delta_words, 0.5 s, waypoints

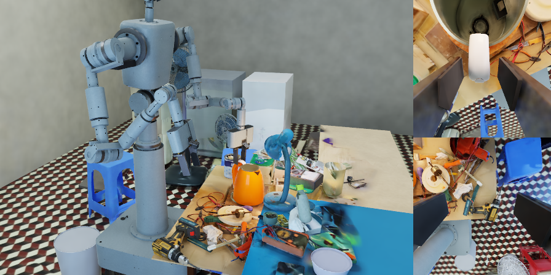R -59 624 1373, 24 97 -7, -36 3 -93, 88. L 169 794 1832, -1 100 0, -77 0 -64, 46. Camera 1017, 0 34 94, 100 0 0

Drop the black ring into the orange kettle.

R up 1 near 2 L down 7 tipaway 0 close 1
